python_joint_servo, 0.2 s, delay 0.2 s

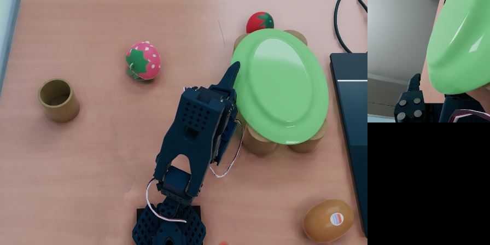R joints 29 31 65 -92 20, 225 -123 70, 87 -49 -7, -20 -22 -95, 27. Camera -151 -12 650, 45 -3 -89, -5 -100 0
arm.servo_j([0.509, 0.533, 1.140, -1.613, 0.355])
arm.gripper.move(0.027)

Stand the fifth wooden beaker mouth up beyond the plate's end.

arm.servo_j([0.420, 0.509, 1.200, -1.616, 0.352])
arm.gripper.move(0.028)
